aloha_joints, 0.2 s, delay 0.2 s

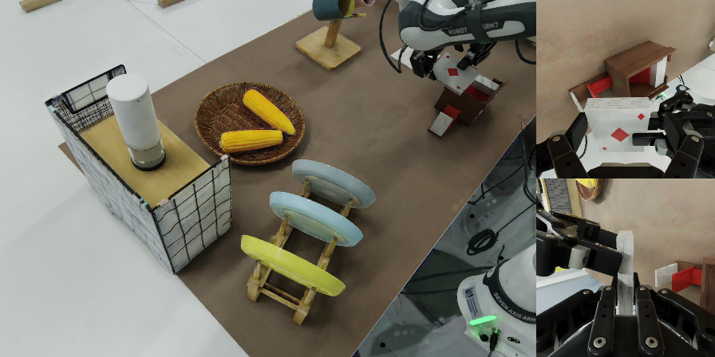R joints 30 -8 9 -140 88 145 -23, 385 61 178, 9 82 -57, -9 -56 -82, 18. L joints -21 4 0 -117 -39 101 9, 419 76 169, -41 -49 -77, -11 -81 58, 88. Camera 246 960 732, 35 -45 -82, -72 -69 7
[-0.364, 0.062, 0.000, -2.042, -0.681, 1.755, 0.163, 1.00, 0.527, -0.143, 0.157, -2.442, 1.542, 2.522, -0.404, 0.20]

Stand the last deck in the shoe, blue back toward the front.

[-0.372, 0.031, -0.004, -2.002, -0.536, 1.711, 0.000, 0.90, 0.526, -0.171, 0.163, -2.457, 1.489, 2.535, -0.355, 0.00]
